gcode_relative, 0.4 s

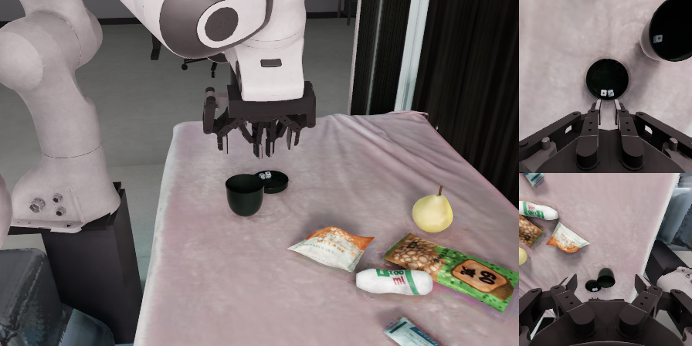R 342 -2 251, -2 38 -93, -100 -5 0, 85. L 379 338 76, 0 0 -100, -94 -34 0, 18. Camera 302 -596 538, 6 87 -49, 100 -7 0

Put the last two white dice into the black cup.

T1 G91 G1 X0.0 Y0.0 Z0.0 A0.0 B0.0 C0.0 S85.0
T2 G91 G1 X3.6 Y-10.8 Z-21.5 A0.0 B0.2 C1.2 S32.6
